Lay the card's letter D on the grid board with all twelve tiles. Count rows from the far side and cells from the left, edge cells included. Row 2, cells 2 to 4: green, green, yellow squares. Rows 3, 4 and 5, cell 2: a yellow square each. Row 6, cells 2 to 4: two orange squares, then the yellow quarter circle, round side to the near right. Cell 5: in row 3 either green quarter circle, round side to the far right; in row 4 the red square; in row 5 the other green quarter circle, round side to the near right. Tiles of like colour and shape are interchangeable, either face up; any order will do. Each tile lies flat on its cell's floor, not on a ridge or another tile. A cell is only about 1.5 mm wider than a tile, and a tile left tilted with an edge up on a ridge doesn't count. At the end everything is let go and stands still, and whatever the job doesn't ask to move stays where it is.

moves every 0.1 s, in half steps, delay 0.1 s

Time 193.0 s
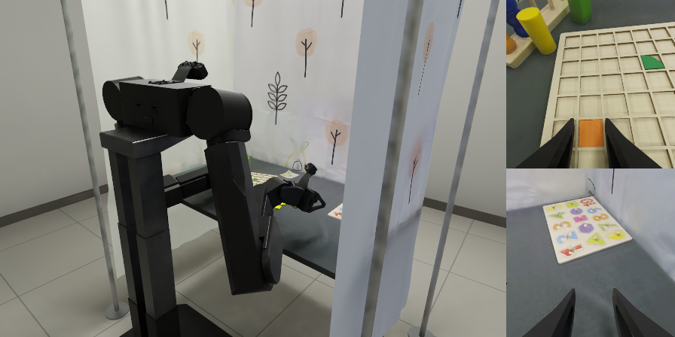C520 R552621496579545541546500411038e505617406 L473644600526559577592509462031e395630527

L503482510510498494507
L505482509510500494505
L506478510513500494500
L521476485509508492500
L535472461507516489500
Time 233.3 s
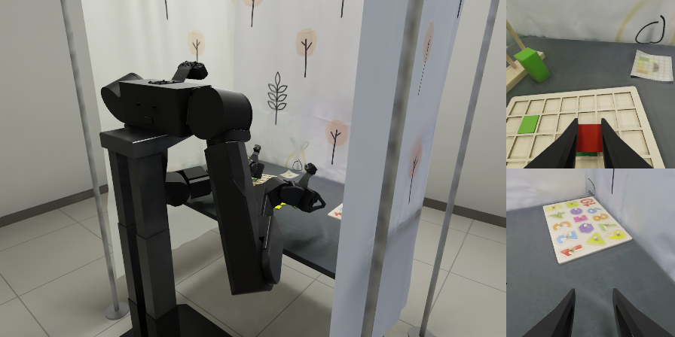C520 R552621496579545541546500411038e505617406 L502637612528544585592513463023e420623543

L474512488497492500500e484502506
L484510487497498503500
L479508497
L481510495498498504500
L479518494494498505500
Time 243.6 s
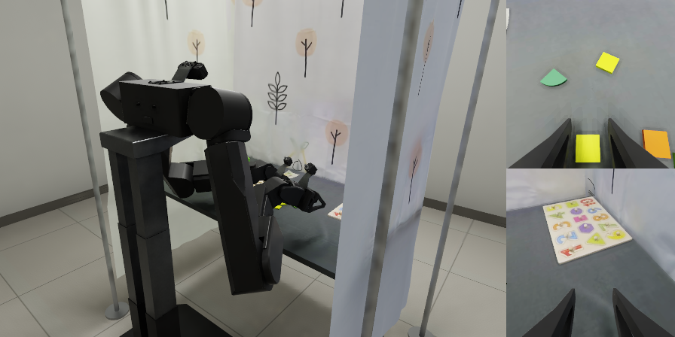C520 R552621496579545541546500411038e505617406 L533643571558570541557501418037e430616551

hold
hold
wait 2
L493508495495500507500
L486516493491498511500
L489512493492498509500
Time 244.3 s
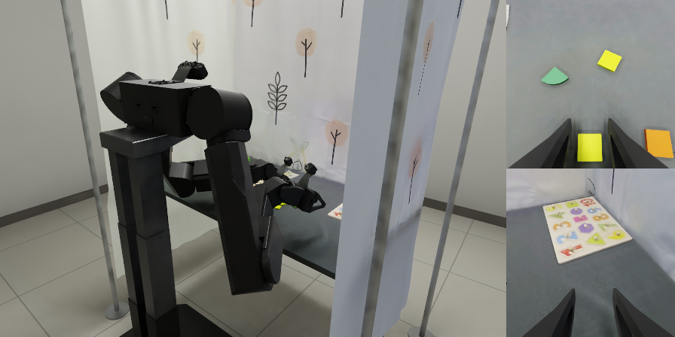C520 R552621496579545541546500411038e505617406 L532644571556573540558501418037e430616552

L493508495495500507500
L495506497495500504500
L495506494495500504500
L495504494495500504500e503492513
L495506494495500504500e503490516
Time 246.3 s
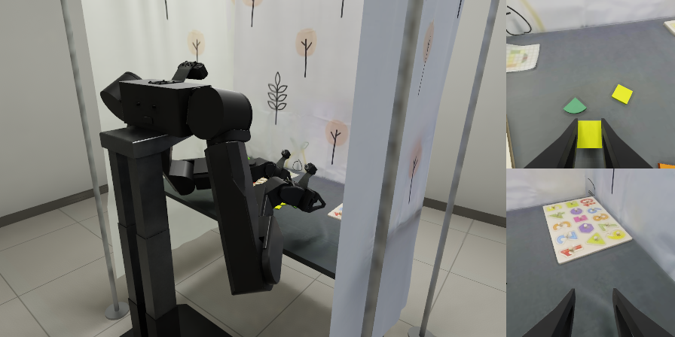C520 R552621496579545541546500411038e505617406 L534637581563557553563503423023e429615555

L454510567507480499500
L449510566506480501500
L447510565506480501500
L444510565507480502500
L442514561504480502500
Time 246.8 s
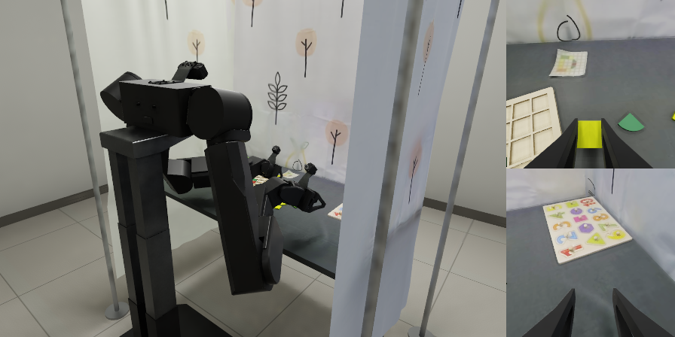C520 R552621496579545541546500411038e505617406 L525636597554552567576506435023e425614558

L443514560504480502500
L439516558504478502500
L437514555505478503500
L437516553504480505500
L431518552503480503500
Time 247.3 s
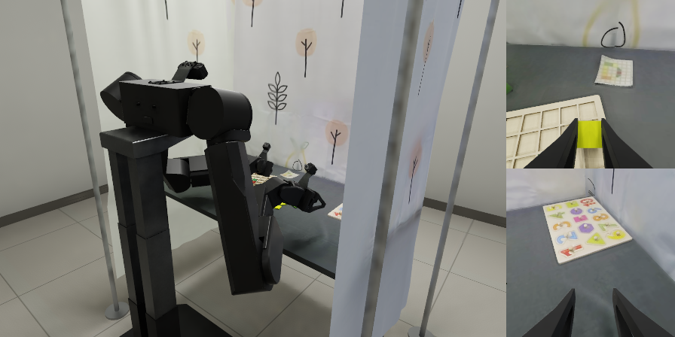C520 R552621496579545541546500411038e505617406 L514635611542548577586508449023e422614560

L433516548503482503500
L440516540501484504500
L451518528501488504500
L459520519498490504500
L460524515497490505500
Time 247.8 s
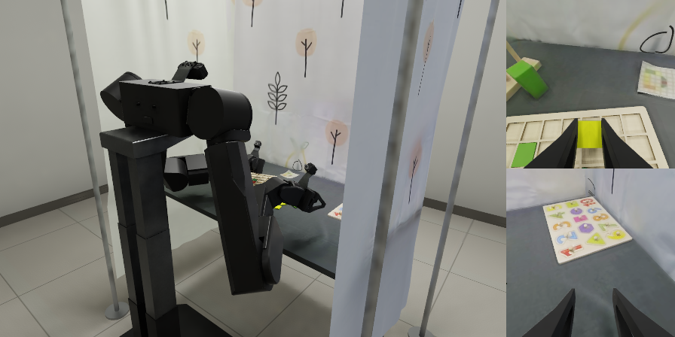C520 R552621496579545541546500411038e505617406 L503636621531546583591510460023e418614562

L462524514497490505500
L465524511495492504500
L468522508495494504500
L470522507495494504500
L473520505495494504500
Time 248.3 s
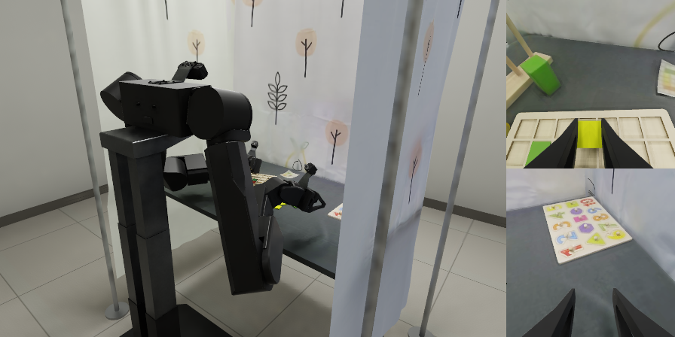C520 R552621496579545541546500411038e505617406 L499637624526548584593510465023e417614562

L476524499494496505500
L479528497491498505500
L480524498493498504500
L482520500
L483518498
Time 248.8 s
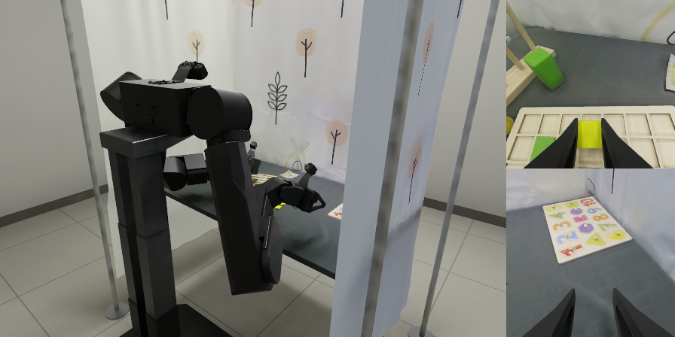C520 R552621496579545541546500411038e505617406 L497638624524551582593511466023e416614562

L483518498
L485518497
L485518497
L483518498
L483518498
L485518497
L483518498
L485518497
L483518498
L485518497
L485518497
L485518497
L485518497
L485518497
L486514499
L491506502
hold
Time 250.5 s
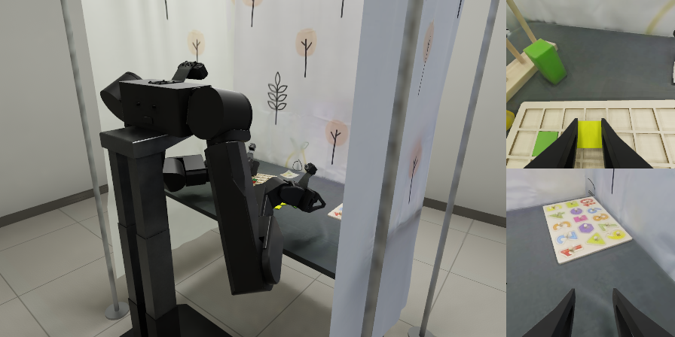C520 R552621496579545541546500411038e505617406 L495641624523553582594511467023e415614562

hold
hold
L502506496496500501500
L504512492491502502500
L504510492493502501500
L503506495496502501500
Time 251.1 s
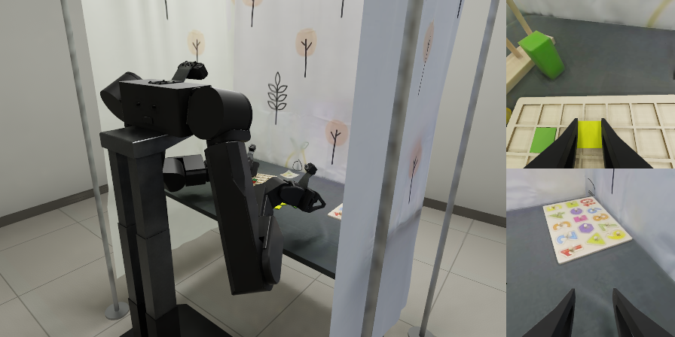C520 R552621496579545541546500411038e505617406 L495642623523556580593510466023e415614562

L502508493496502501500
L502506493496502501500
L502506493
L504504492497502500500
L507504489497504500500
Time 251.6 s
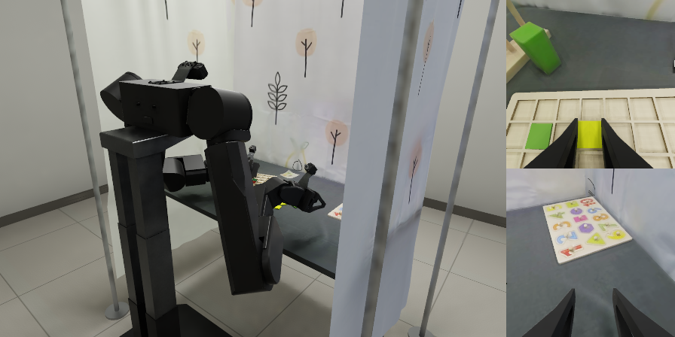C520 R552621496579545541546500411038e505617406 L495644622523559577593510464023e415614562

L505504491
L504504492
L504504492
L504504492
L504504492
L504504492
L502504493
L502502496
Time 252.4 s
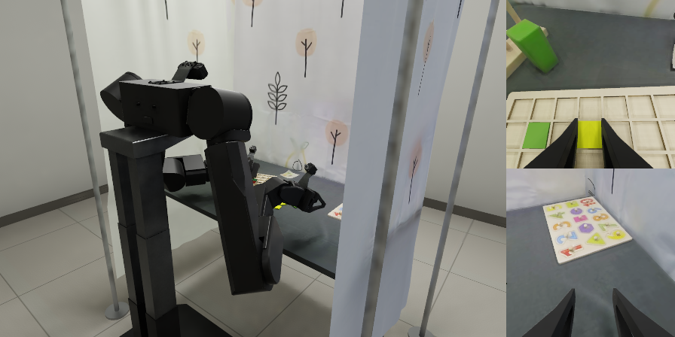C520 R552621496579545541546500411038e505617406 L496644621524560576593509464023e415614562

L502502496
L501500494
L502500493
L504500492
L504500492
L504500492
L505500493
L505500493
L505500493
L505500493
L505500493
L505500493
L503500495
L502502496
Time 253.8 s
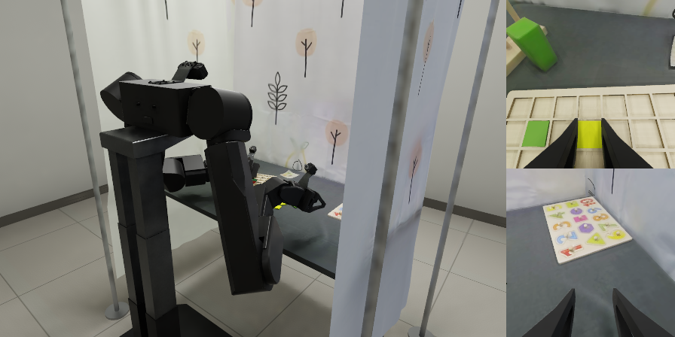C520 R552621496579545541546500411038e505617406 L496644621524560576593509463023e415615562

hold
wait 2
L502500499500500500514
L500500500500500500508
hold
hold
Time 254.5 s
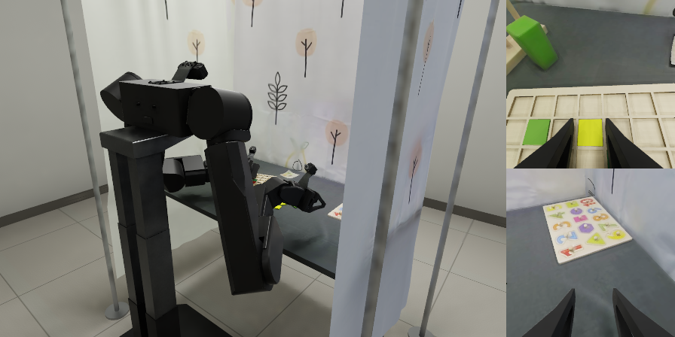C520 R552621496579545541546500411038e505617406 L495645620524560576593510463032e415615561

L504494505
L504492505
L505488509506500498500
L506482510507500496500
L506480513510500497507
L507474515515502496507
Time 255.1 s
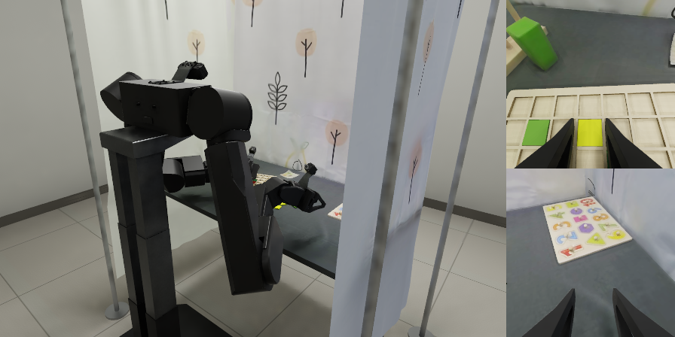C520 R552621496579545541546500411038e505617406 L496644620525558578592510463032e414615561

L510474515515502496505
L513472515515502496500
L539476506513512497500
L568476498513522497500
L563482497509518498500
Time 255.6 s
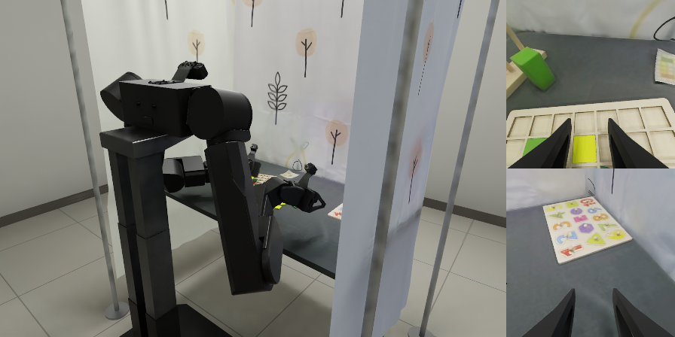C520 R552621496579545541546500411038e505617406 L500640622532548582590512458037e415615561

L569480495503518497500
L579478494503522497500
L580480490503522500500
L581482485502524499500
L580482483502524499500
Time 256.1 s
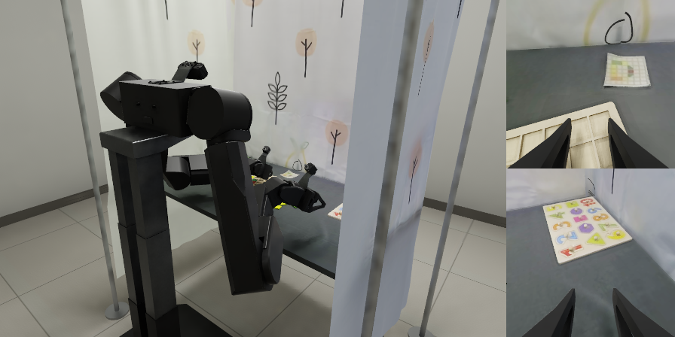C520 R552621496579545541546500411038e505617406 L516641617548547574579513441037e421612563

L574482485502522499500
L576480481502522499500
L575480477500524500500
L572482477499522498500
L569478476499522498500
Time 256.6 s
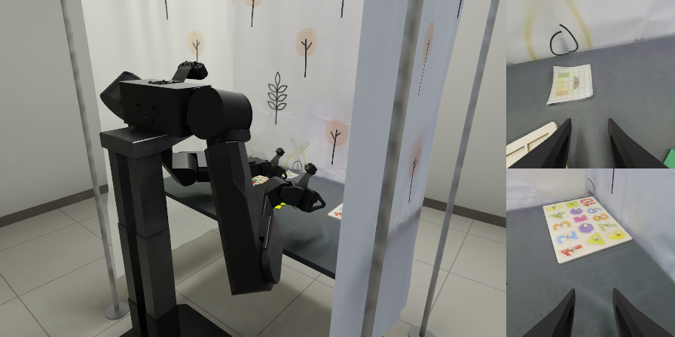C520 R552621496579545541546500411038e505617406 L533641609563548561564513424037e429609564

L569480471497524500500
L563478476499522498500
L562478472499522498500
L561482467498524501500
L554480471498520501500
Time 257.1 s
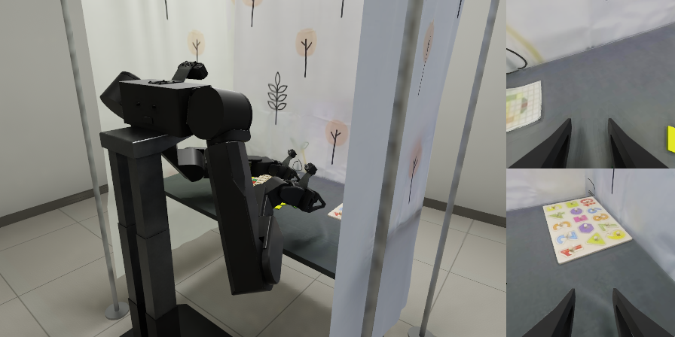C520 R552621496579545541546500411038e505617406 L547641598574551544545510411037e436604565

L554478468496520501500
L556478461494526502500
L548478470498520501500
L542478475498516501500
L537482472495518504500
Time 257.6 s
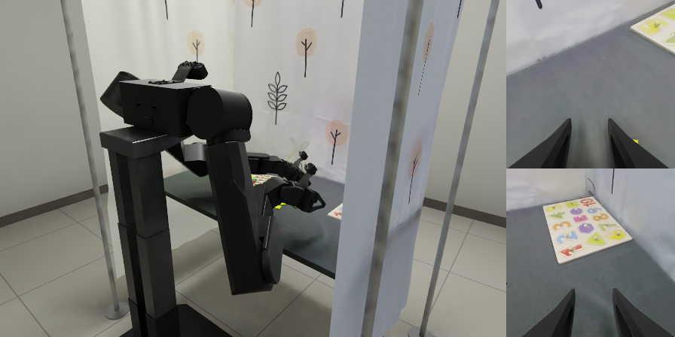C520 R552621496579545541546500411038e505617406 L557641587580555525526506404037e443599566

L534482475497516505500
L530476486498512501500
L519484492499508506500
L509494495499506511500
L508492494498506510500
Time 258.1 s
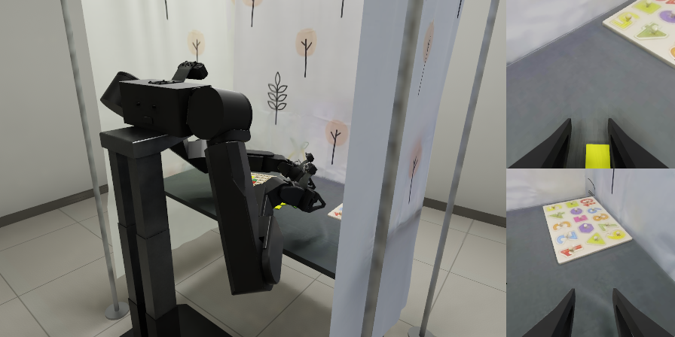C520 R552621496579545541546500411038e505617406 L560642580578562513513504401037e448596566

L512486495498504507500
L513482500498502504500
L511484504500502503500
L507486505499500506500
L504490507501498507500
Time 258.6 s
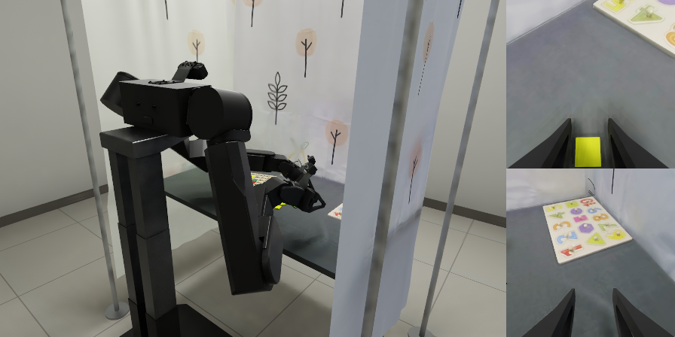C520 R552621496579545541546500411038e505617406 L559645577573568508510501401037e449595566

L508484506e513476513
L512480505e513476513
L510476515507502499500
L507478520
L508478519
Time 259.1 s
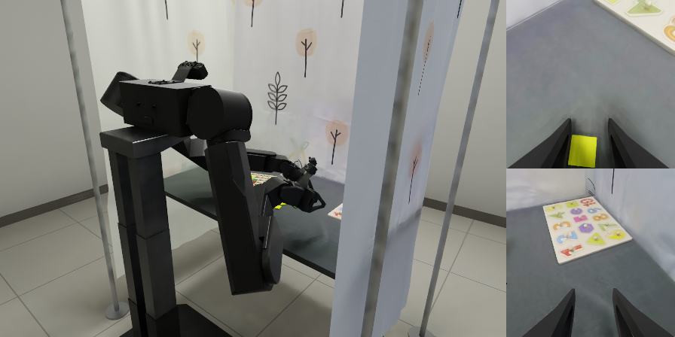C520 R552621496579545541546500411038e505617406 L559646575571570507510500401037e450593566

L508478519
L508478519
L508478519
L507478520
L506482516
L502494512
L499498508
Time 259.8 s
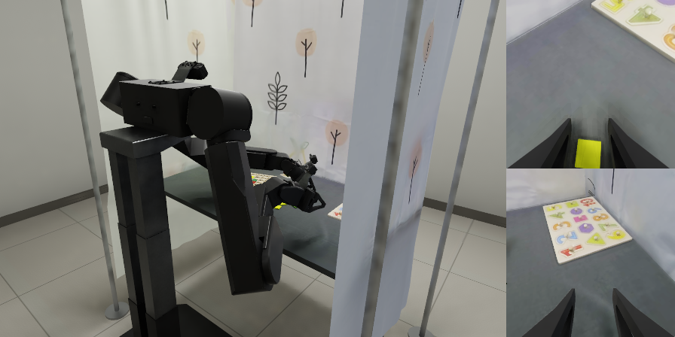C520 R552621496579545541546500411038e505617406 L560644577571570508510501401037e451592567

L499498508
L499496508
L499496508
L499496508
L501496507
L499496508
L501496507
L501496507
L499496508
L501496507
L501496507
L501496507
L501496507
L499496508
L499498506
L499498506
L498500504
L494502499500512503500
L492504494499524506500
